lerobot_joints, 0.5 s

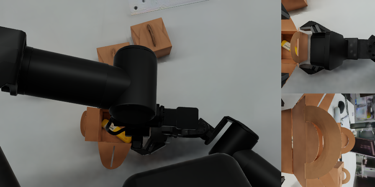R joints 18 -23 32 -104 4 -3 37, 231 56 46, 24 92 -31, 97 -25 0, 107. L joints -103 15 -109 -126 105 72 17, 227 29 169, 0 1 -100, -97 24 0, 90. Camera 148 39 1050, 17 -4 -98, -20 -98 0
{"right_j1.pos": 18.0, "right_j2.pos": -22.6, "right_j3.pos": 31.7, "right_j4.pos": -103.7, "right_j5.pos": 4.3, "right_j6.pos": -3.5, "right_j7.pos": 37.4, "right_grip.pos": 100, "left_j1.pos": -102.5, "left_j2.pos": 15.4, "left_j3.pos": -108.9, "left_j4.pos": -126.2, "left_j5.pos": 104.9, "left_j6.pos": 71.7, "left_j7.pos": 16.8, "left_grip.pos": 84}

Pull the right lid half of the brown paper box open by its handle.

{"right_j1.pos": 21.9, "right_j2.pos": -27.9, "right_j3.pos": 27.7, "right_j4.pos": -106.3, "right_j5.pos": 1.1, "right_j6.pos": -6.3, "right_j7.pos": 38.5, "right_grip.pos": 100, "left_j1.pos": -110.4, "left_j2.pos": 29.8, "left_j3.pos": -109.2, "left_j4.pos": -137.3, "left_j5.pos": 93.8, "left_j6.pos": 73.0, "left_j7.pos": 1.7, "left_grip.pos": 85}
